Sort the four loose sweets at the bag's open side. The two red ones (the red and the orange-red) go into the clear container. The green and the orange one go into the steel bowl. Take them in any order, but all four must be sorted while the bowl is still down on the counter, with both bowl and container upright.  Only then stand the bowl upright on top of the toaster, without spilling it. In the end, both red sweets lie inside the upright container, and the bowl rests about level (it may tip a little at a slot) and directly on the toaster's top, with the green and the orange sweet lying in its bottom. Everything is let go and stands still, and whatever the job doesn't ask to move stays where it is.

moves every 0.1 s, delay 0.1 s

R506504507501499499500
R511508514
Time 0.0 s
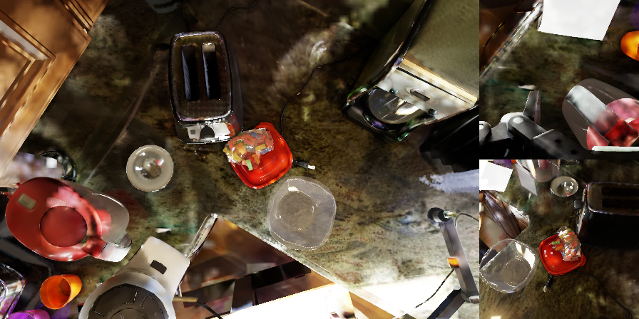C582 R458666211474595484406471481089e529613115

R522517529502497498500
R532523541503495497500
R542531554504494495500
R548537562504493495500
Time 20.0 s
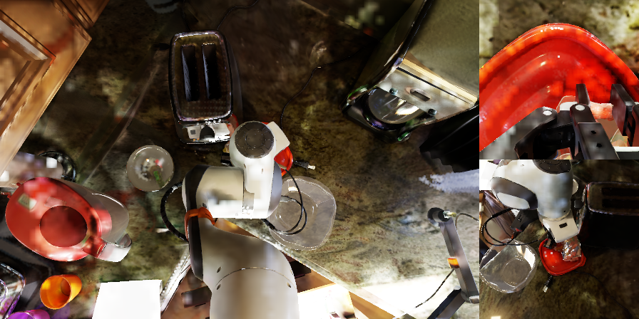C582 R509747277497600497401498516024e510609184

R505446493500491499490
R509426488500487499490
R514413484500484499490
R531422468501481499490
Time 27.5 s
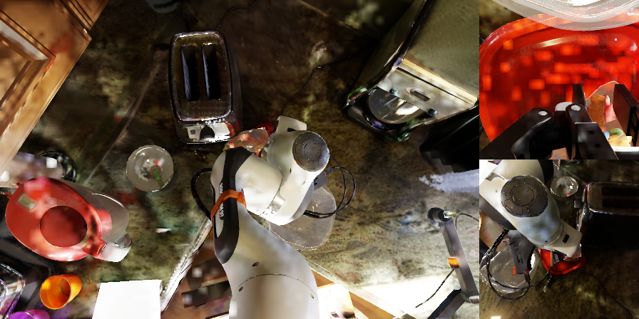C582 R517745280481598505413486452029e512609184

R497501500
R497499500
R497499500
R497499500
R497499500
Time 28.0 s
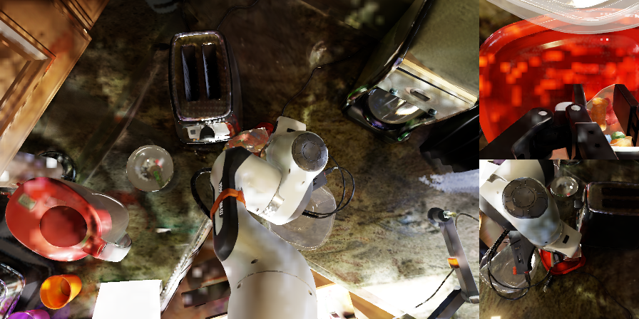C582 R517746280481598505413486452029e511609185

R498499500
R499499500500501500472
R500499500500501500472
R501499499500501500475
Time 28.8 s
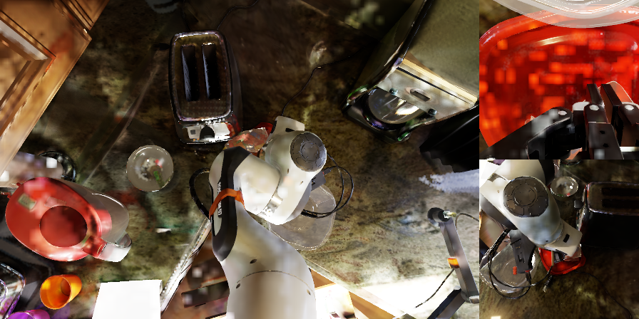C582 R517746280481598506413486452008e511609185

R500499499499501500493
hold
hold
hold
hold
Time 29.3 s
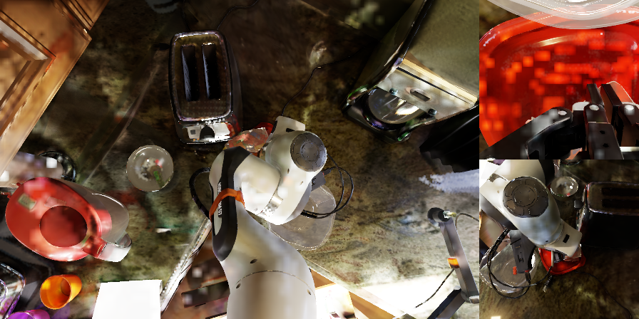C582 R517746280481598506413486453008e511609185

hold
hold
hold
hold
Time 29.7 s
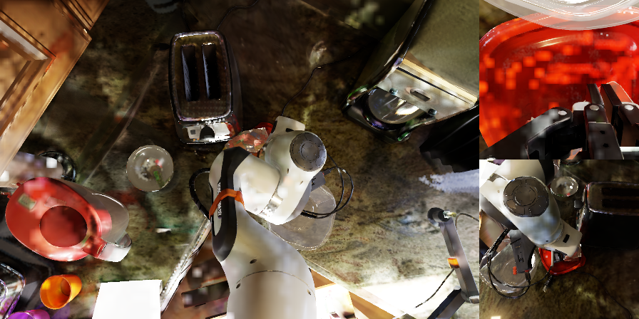C582 R517746280482598505413486453008e511609185

hold
hold
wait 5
R500492499
R501482499
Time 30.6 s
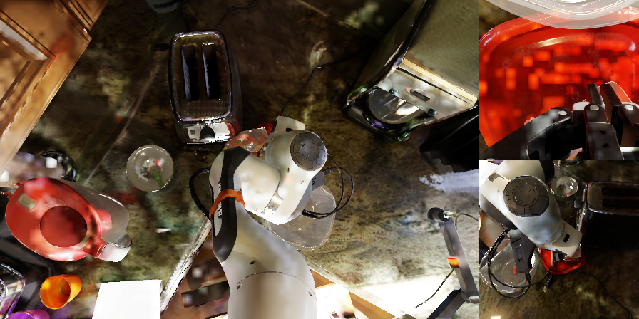C582 R517745280481598505413486453007e512609184

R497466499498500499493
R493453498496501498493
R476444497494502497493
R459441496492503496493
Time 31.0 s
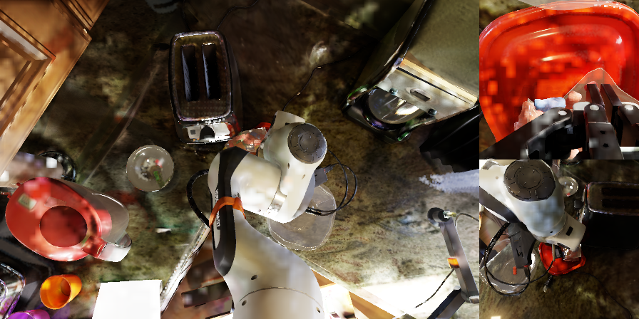C582 R516737280484599502413486453007e513607179

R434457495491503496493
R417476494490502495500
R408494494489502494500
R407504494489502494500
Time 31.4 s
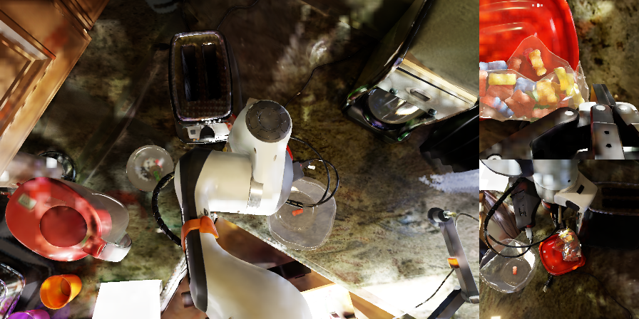C582 R499722277487599493411485457000e513605173

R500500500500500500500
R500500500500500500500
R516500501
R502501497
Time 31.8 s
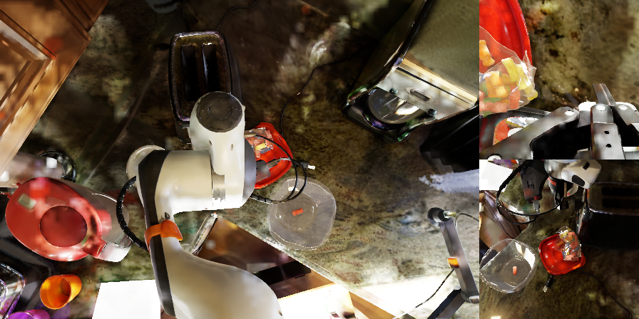C582 R488721276490599489409486460000e510605174

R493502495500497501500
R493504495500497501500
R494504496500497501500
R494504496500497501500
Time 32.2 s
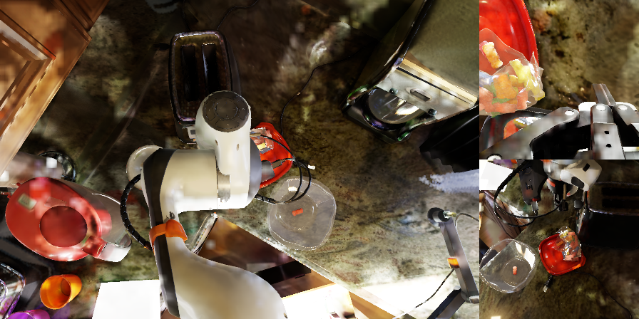C582 R489720276490599489409486461000e511605173

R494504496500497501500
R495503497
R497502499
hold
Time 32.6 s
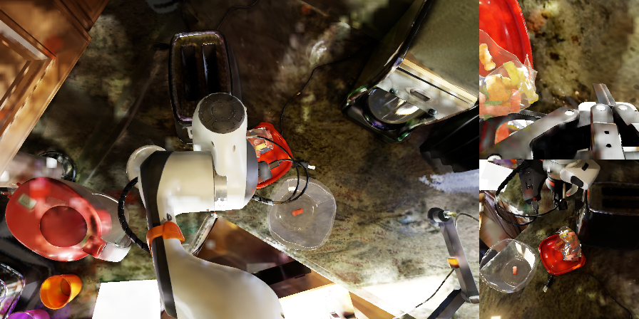C582 R488721275490599488410486459000e511605173

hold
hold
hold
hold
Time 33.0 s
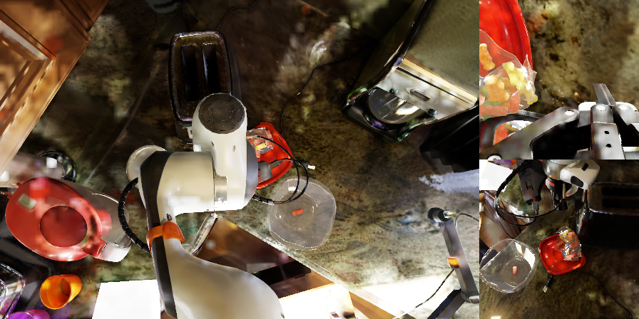C582 R488721275490599488410486458000e511605173

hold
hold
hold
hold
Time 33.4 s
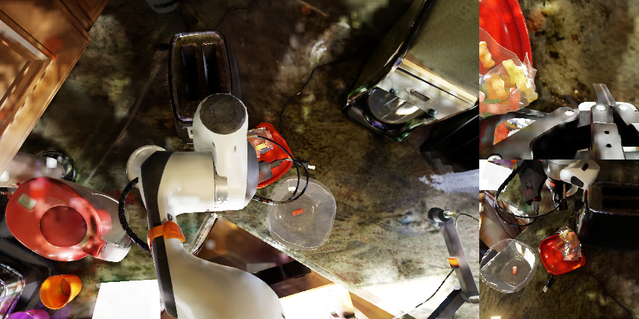C582 R488721275489599489410485458000e511605173

hold
hold
R511501502501498499540
R522503505503495498540
R540508509505491496537
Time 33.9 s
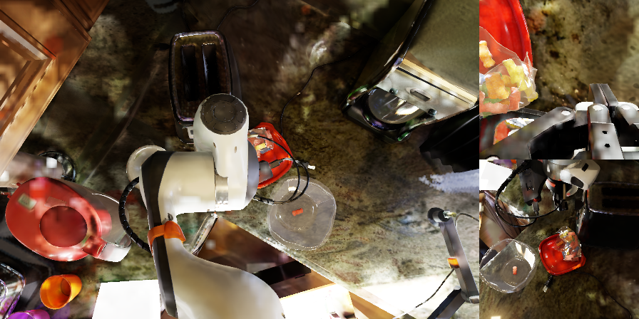C582 R488721276489599490411486458009e511605173

R555513511507487494527
R558522511507485493518
R555530510507484493508
R541533508506486493500
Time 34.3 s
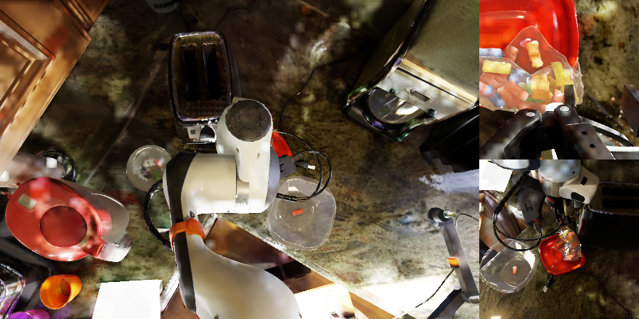C582 R501725279493600496416491447041e512605174

R530534507505488493500
R520530506503491494500
R515526506502492495500
R512518506501495496500
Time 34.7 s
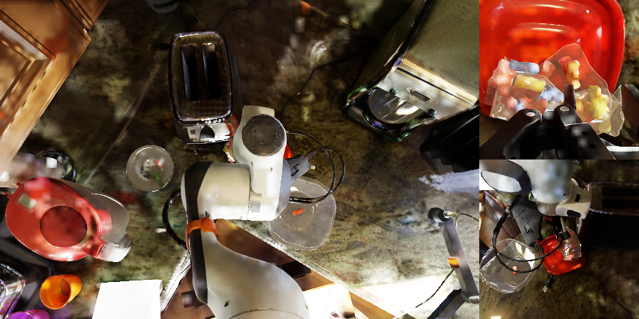C582 R509733280496600501422498438041e512606176

R511511505500497496500
R509506505500498497500
R508504505499499497500
R508504505499499497500
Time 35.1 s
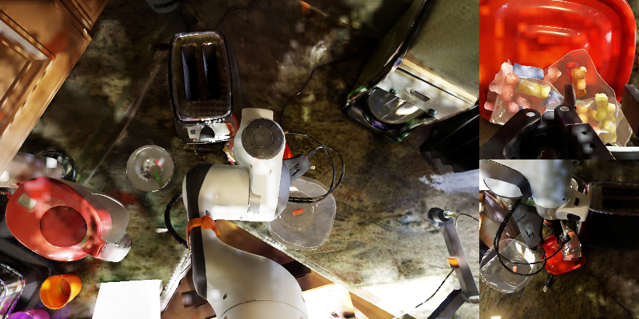C582 R510735280497600502423499436041e512606178

R508504504499499497500
R507504504
R504503505
R501501505
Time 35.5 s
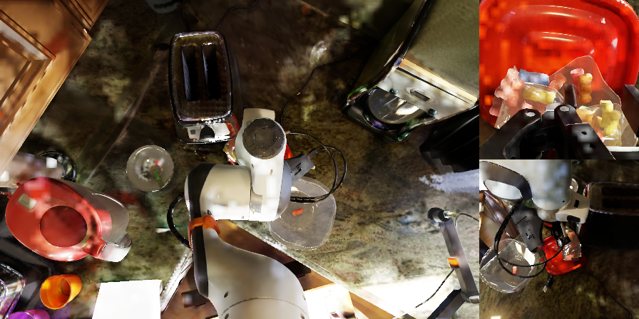C582 R512736280499600501424500435041e512606178

R499500505
R499499503
hold
hold
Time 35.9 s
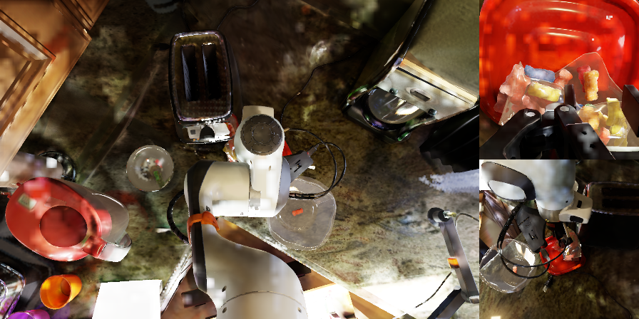C582 R512737282500600502424501434041e511607180

R500499498
R500499497
R500499497
R499499497
R499499497
R499499497
R499499498
hold
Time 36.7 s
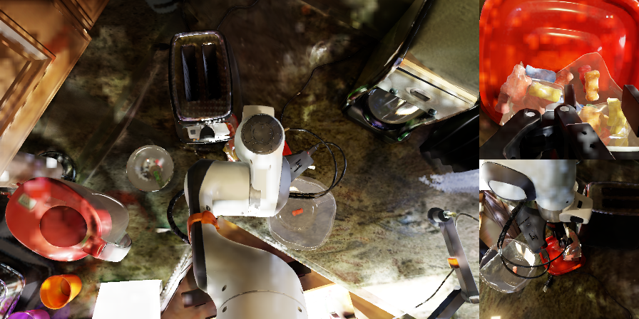C582 R512737282500600501424501435041e511607180

hold
hold
hold
R499507500502497500485
R498515500504493500485
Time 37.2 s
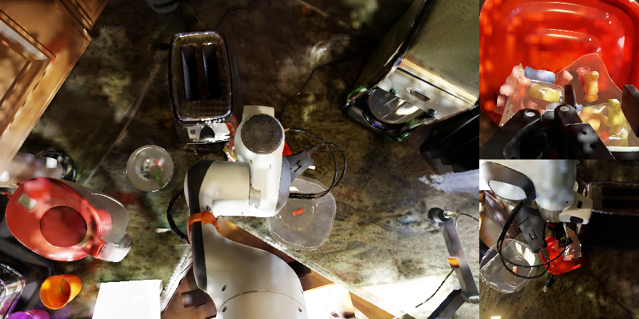C582 R512737281500600501424501435041e511607180

R498521500504494500489
R499526501504494500500
R500525502503496500500
R501522503503497501500
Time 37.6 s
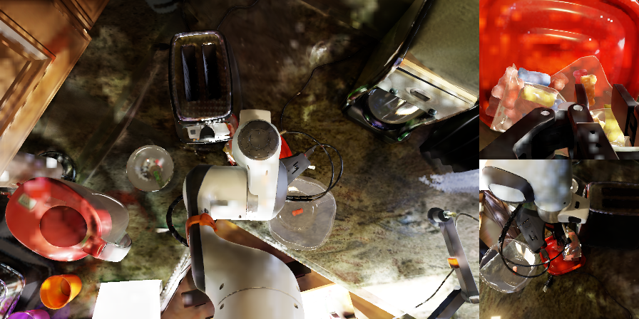C582 R511739281500600503426502433026e511607180

R501516504502497501500
R501512504502498502500
R501508504502498502500
R501507504503498502500
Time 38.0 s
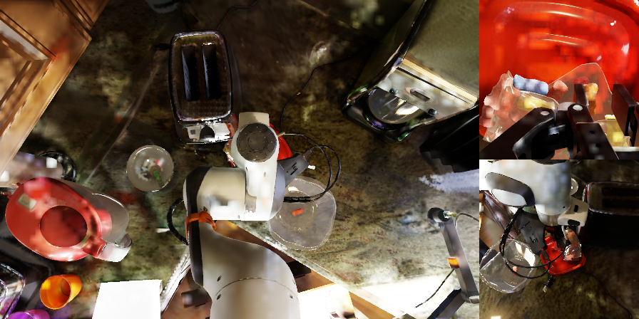C582 R511743280501600503427502432026e510608183

R501506505503498501500
R501506504503498501500
R501506502
R501505501
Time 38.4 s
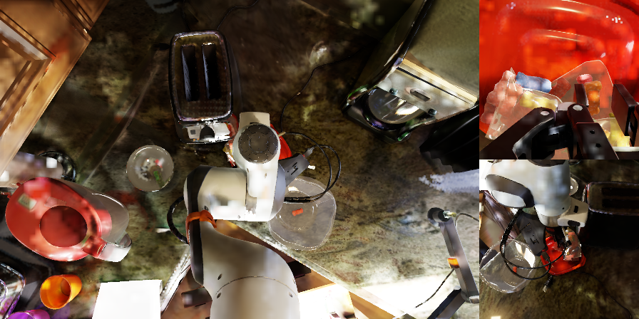C582 R511744281500600504427503432026e510608183

R501503500500499500474
R500501500500499500474
R499499501500500500478
R499499501500500500488
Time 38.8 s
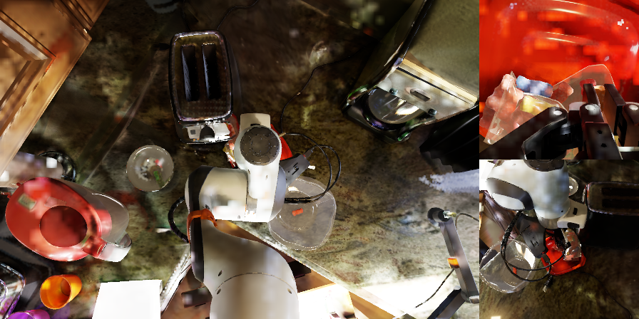C582 R511745281500600505428503431010e509609184

R500499500500500500492
R500499500500500500493
R500499500500500500493
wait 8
R500490497
R501481494499501500493
R497464493497503500493
R494449491494505500493
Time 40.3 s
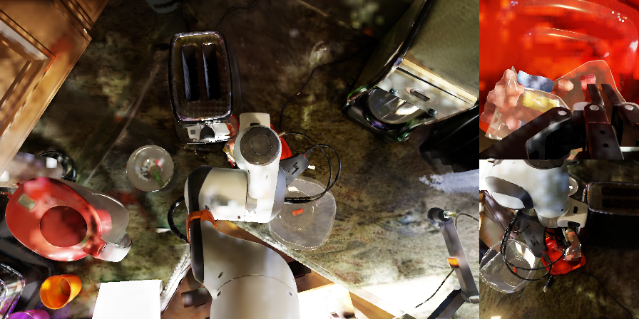C582 R511744282499600505428503431008e510608182

R474440491491509500493
R454438492489512499493
R430455491487514498493
R414475491487514497493
